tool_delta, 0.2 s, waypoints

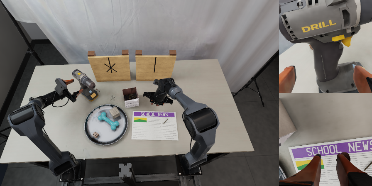R 86 833 450, -16 98 9, 96 18 -22, 22. L -388 818 560, 59 35 73, 69 24 -68, 80. Camera 942, 0 85 53, 100 0 0

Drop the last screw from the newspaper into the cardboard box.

R462566531484498541499 L500500501501499500501
